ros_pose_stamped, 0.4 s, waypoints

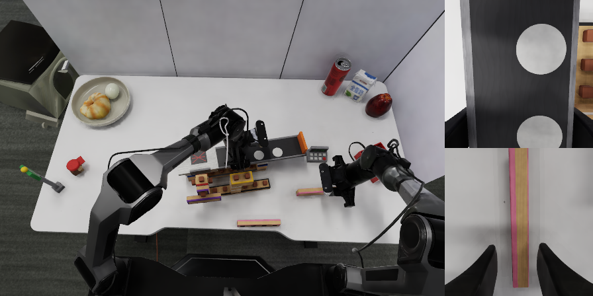R 249 -302 60, -1 17 -98, 99 11 1, 29. L 331 -32 92, 4 -17 -99, -98 -19 -1, 70. Camera 2 0 859, 42 3 -91, 4 -100 -1
right_pose: {position: {x: 0.2490, y: -0.3018, z: 0.0600}, orientation: {x: -0.666, y: -0.741, z: -0.060, w: 0.063}}
right_gripper: {position: 0.0295}
left_pose: {position: {x: 0.3308, y: -0.0316, z: 0.0924}, orientation: {x: 0.769, y: -0.633, z: 0.070, w: 0.050}}
left_gripper: {position: 0.0700}

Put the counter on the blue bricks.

right_gripper: {position: 0.0301}
left_pose: {position: {x: 0.3309, y: -0.0324, z: 0.0888}, orientation: {x: 0.769, y: -0.633, z: 0.071, w: 0.050}}
left_gripper: {position: 0.0291}
